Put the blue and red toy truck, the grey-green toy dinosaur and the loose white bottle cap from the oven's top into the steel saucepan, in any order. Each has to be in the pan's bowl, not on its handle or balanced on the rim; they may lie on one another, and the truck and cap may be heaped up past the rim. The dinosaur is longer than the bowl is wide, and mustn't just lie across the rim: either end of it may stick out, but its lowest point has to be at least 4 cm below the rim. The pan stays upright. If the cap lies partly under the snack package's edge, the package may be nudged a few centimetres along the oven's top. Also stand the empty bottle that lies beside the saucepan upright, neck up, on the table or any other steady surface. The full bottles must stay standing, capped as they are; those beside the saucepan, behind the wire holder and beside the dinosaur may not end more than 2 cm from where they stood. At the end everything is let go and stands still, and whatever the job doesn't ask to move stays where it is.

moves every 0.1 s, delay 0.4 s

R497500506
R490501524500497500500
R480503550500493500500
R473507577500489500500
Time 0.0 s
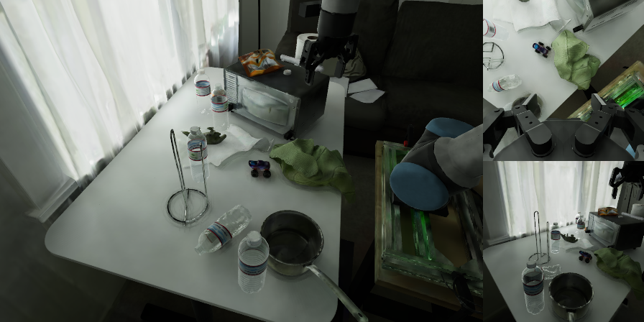C542 R555583419499600499589502545085

R471514598501487499500
R475522614501485499500
R483532623501485499500
R494540626500485499500
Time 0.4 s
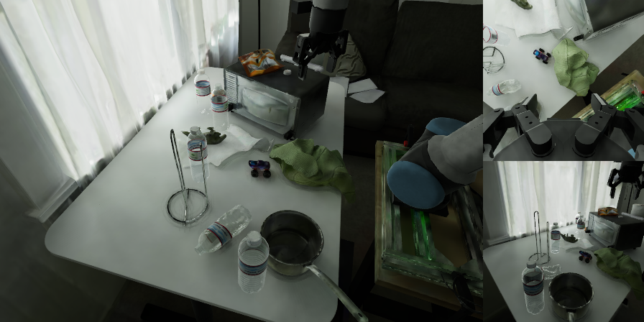C542 R551584430498600499587502550085

R504545618500486499500
R511545603500487499500
R514539579500490500500
R511527550499494500500
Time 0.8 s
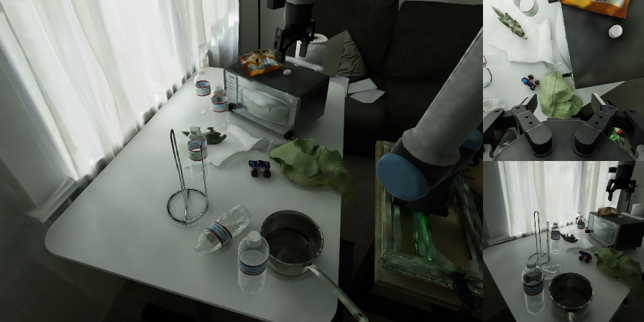C542 R542594477499600500575500566085

R506513521
R502504505
hold
hold
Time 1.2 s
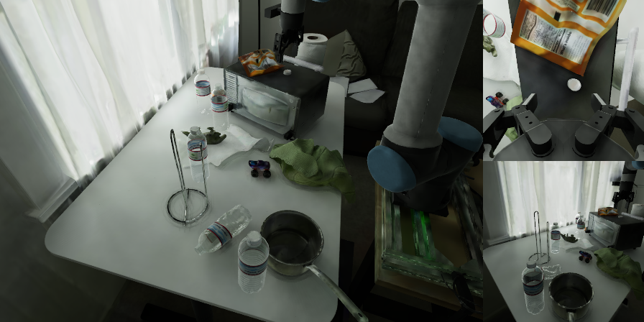C542 R546607507500600500566500575085

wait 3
R501505499500500500480
R502508499500500500480
R502511499500500500466
R502511499500500499483
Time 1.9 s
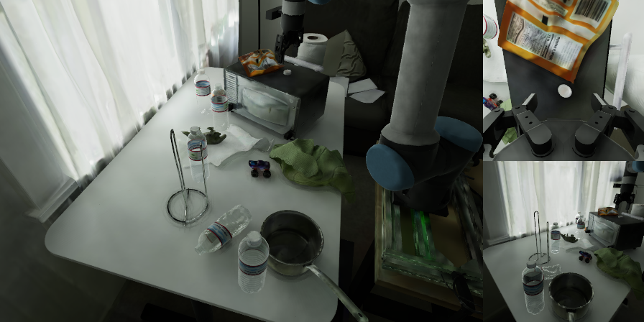C542 R547609510500600500565500576085

R501514499500500499486
R501516500
R501516500
R501515500
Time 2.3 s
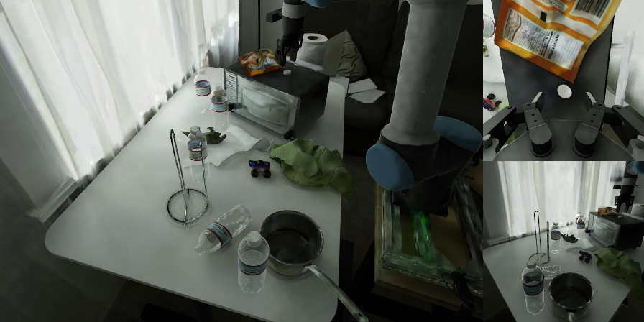C542 R547611510500600500565500576057

R500510499
R500506499
R500502499500500500460
R500502500500500500460
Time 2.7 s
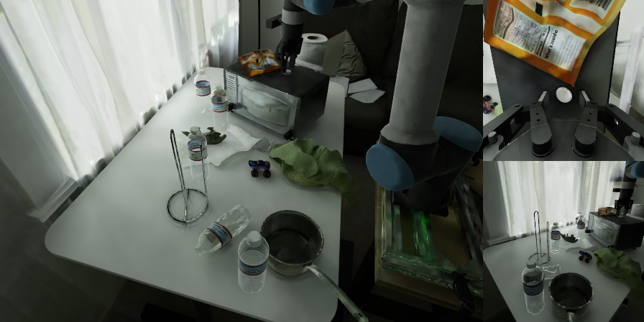C542 R548616510500600500565500576050

R500501500500500500460
R500500500500500500468
R500500500500500500475
R500500500500500500475
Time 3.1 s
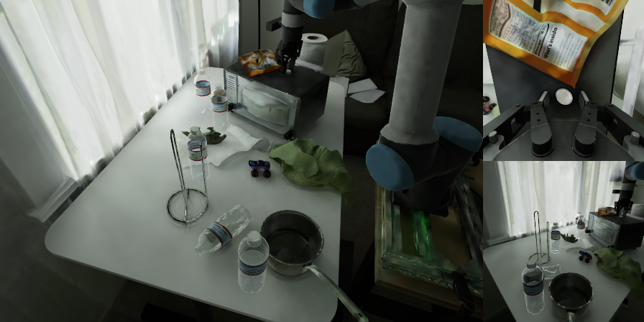C542 R548618510500600500565500576040

R500494500500500500475
R500489500
R500484500
R500482500
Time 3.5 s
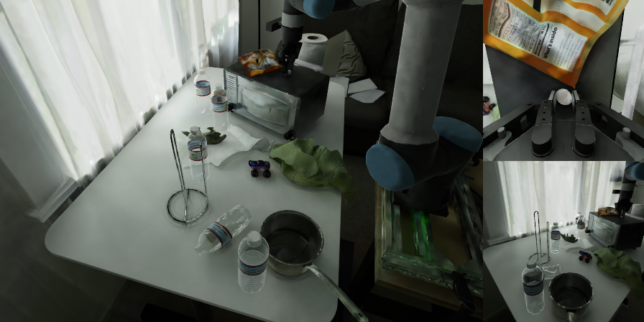C542 R548618510500600500565500576025

R500481501
R500481501
R499481501
R499481501
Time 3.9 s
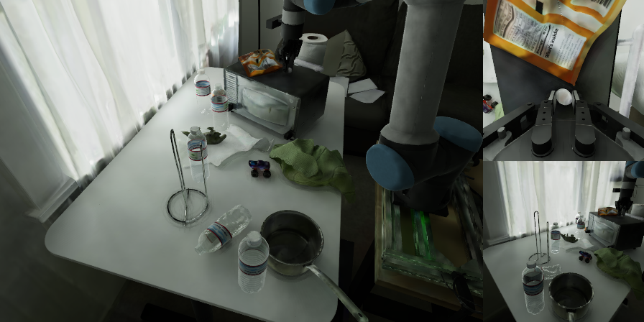C542 R548614509501600499565500576025

R499486502
R500491501
R500495501
R500496501
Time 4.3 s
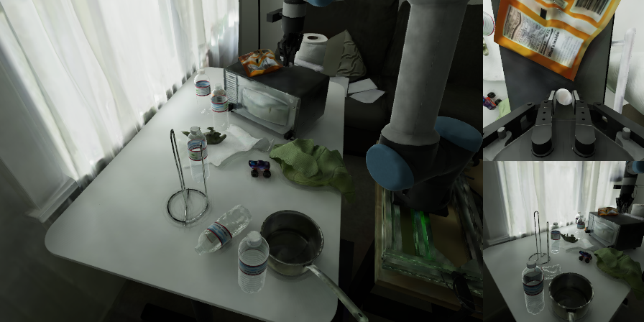C542 R548610509501600499565500576025

R500497501
R500496501
R500497501
R500498501
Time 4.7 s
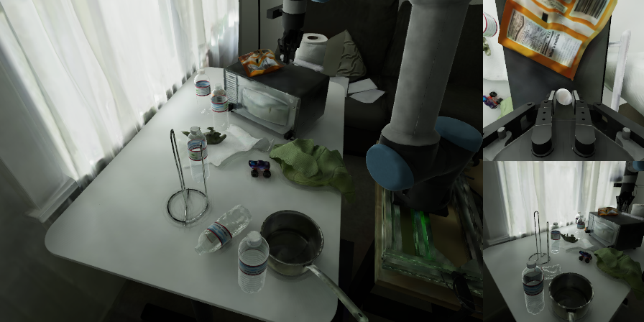C542 R548608510500600499565500576025

hold
hold
R495501496
R483504483500499500490
R467510463500497500490
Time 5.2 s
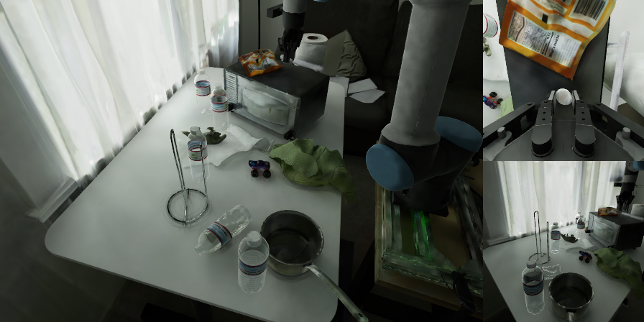C542 R547607510500600500565500576025

R452517441500496500490
R442522420500495500490
R438526400500494500490
R441529382500493500490
R449532368500492500490
R462533358499492500490
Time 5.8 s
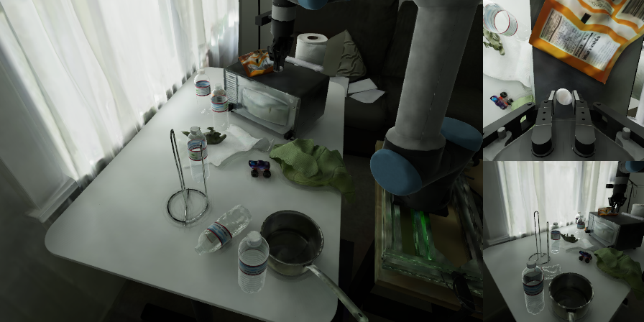C542 R535611495500600500562500578025

R477533352499491500490
R494533351500491499490
R510532354500491499490
R526530364500492500490
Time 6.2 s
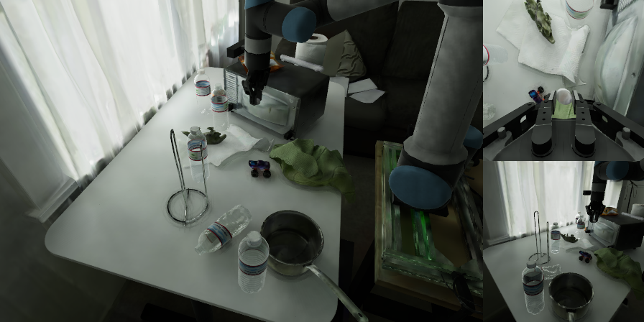C542 R514621453500600500555500584025

R537527378500493500490
R544525394500493500490
R546522413500494499490
R544518432500495500490
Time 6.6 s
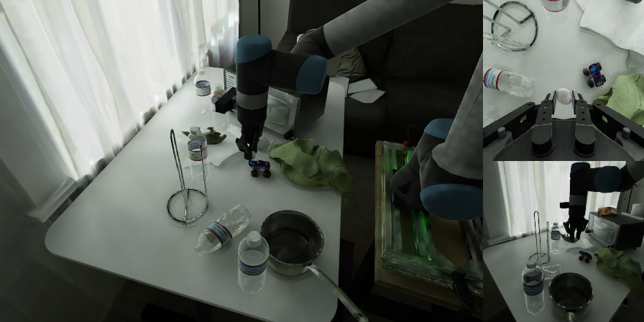C542 R512632400500600500545500589025

R536513451500497500490
R524508471
R511504488
R504502497
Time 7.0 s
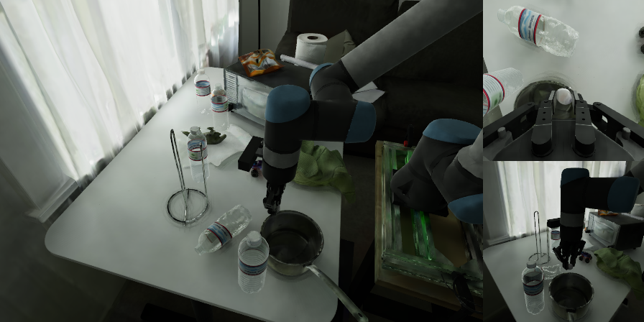C542 R528641360500600500537500593025

R502502499
R502502499
R502502499
R502502500
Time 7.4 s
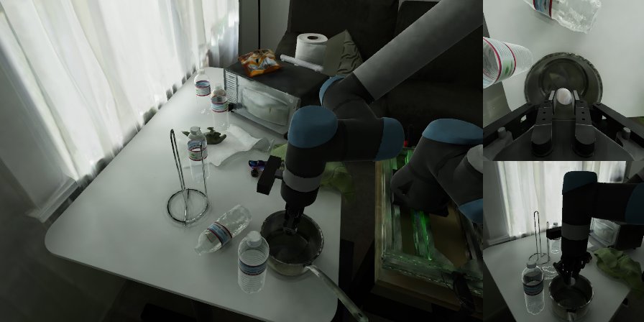C542 R533643353499600500536500593025

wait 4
R501506499
R501512498
R501511498
R501511499
R501512499
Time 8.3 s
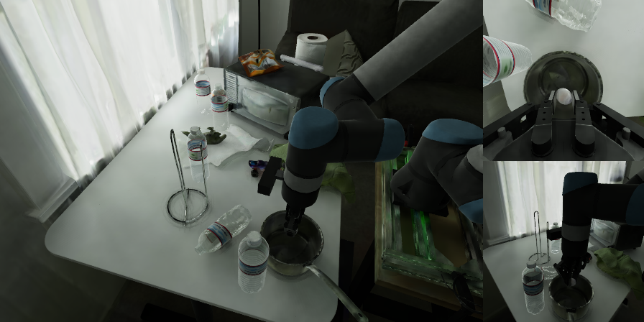C542 R534643353500600500536500593025

R501516499
R501516499
R501517500
R501517500
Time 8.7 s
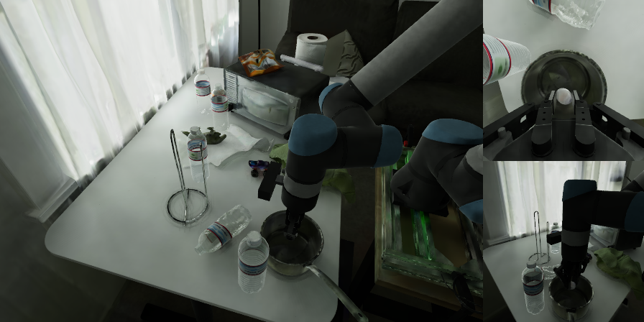C542 R534648352500600500536500593025

R500517500
R500516500
R500517500
R501517500
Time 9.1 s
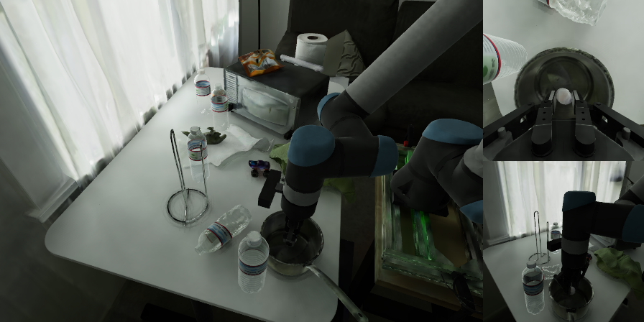C542 R534653352500600500536500593025

R500515500
R500513500
R500507500500499499514
R501503500500499499512
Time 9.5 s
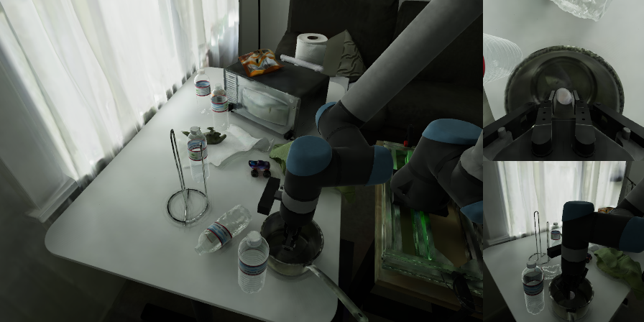C542 R534659352500600500536500593025

R500500500500499500512
R499499500500500501505
R499494500
R500488500
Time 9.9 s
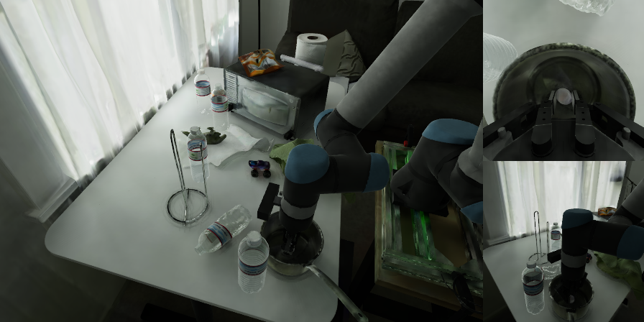C542 R534663352500600500535500594028

R500484500
R499483500
R498483500
R498483500
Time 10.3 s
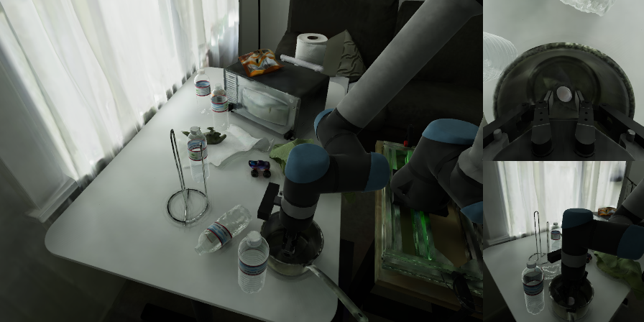C542 R535662352500600500535500594037

R498483500
R498482500
R497482500
R498482500
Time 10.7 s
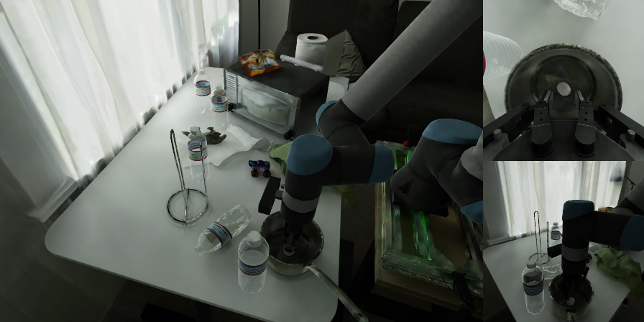C542 R535657352500600500535500594037

R498482500
R498482500
R497482500500500500506
R498483500500500500506
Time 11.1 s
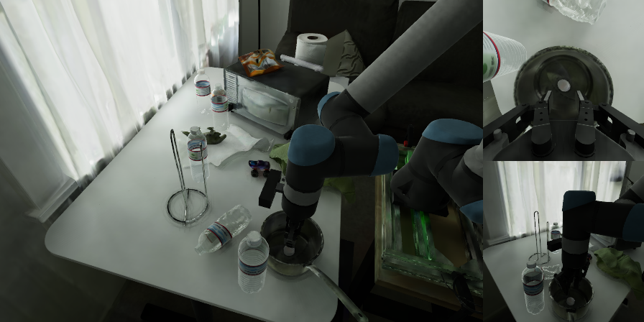C542 R535651352501600500535500594037

R498488500500500501506
R498493500
R498497500
R499498500
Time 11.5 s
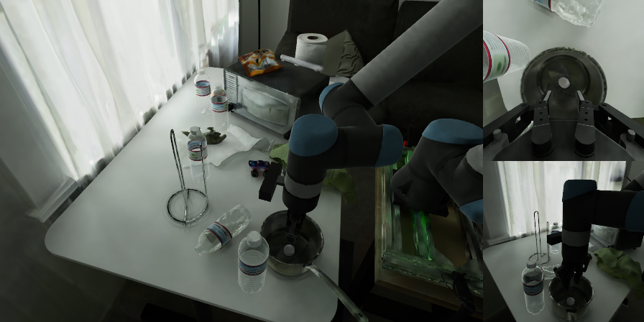C542 R535646352501600500535500594040

R499498500
R499498500
hold
hold
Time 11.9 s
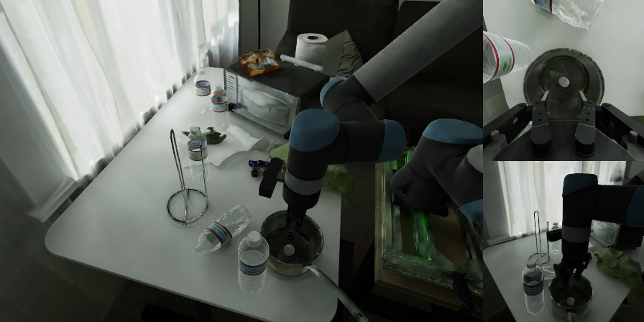C542 R535644352500600500535500594043

hold
R497500503
R492501512500498500500
R485502526500497500500
R478504541500495500500
R474505555500494500500
R473507566500492499500
R475507575500491499500
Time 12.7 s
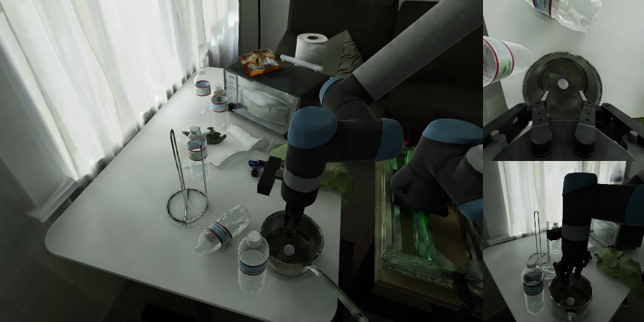C542 R533644355500600500534500594043

R478508580500490500500
R484508584500491500500
R490509583500491500500
R496508580500492499500
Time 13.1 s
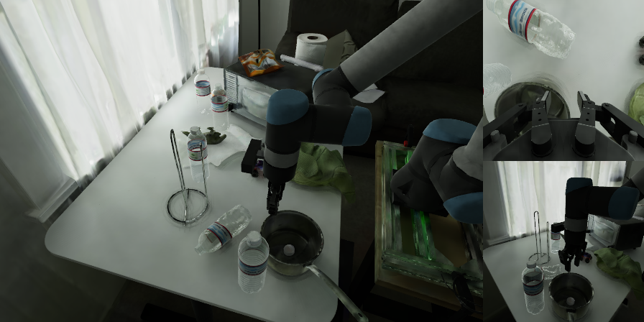C542 R524645375500600500526500597043

R500508572500492500500
R503507562500494500500
R505506547500495500500
R504504530499497499500
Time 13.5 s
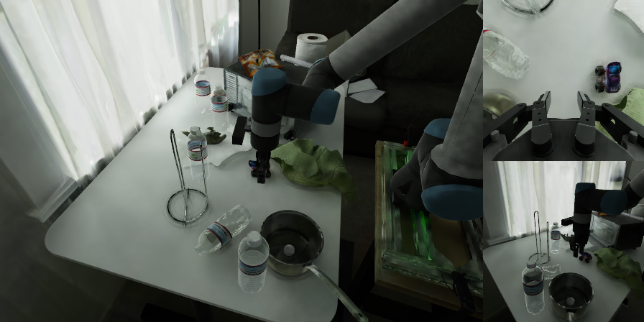C542 R519647404500600500515500599043

R502503513
R500502504
R500502500
R500502500
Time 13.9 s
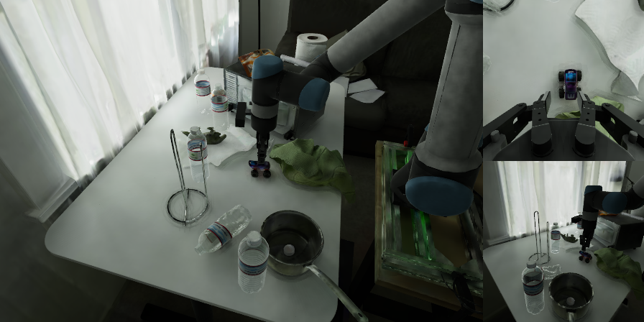C542 R520649426500600500507500600043

R500502500
R500502500
hold
hold
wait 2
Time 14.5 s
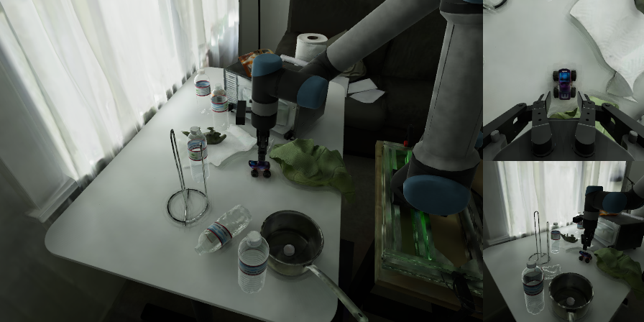C542 R520650427500600500506500600043

R500505500
R500510500
R500514500
R501515500
R501515500
R501515500
R501510499
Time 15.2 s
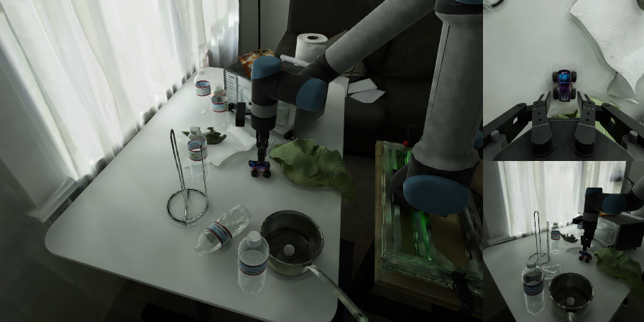C542 R520652427500600500506500600043

R502509499
R502509499
R502510499
R502509499
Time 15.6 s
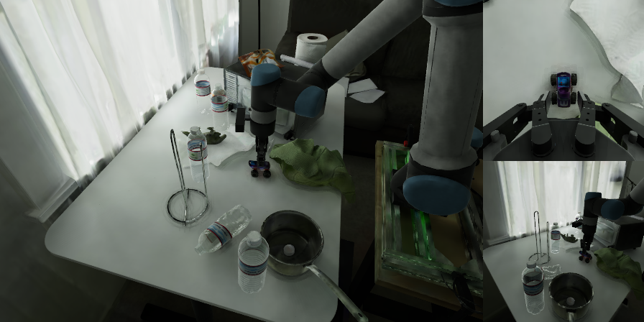C542 R520657428500600500506500600043

R502509499
R501507499
R501504499500500500460
R502501499500500500460
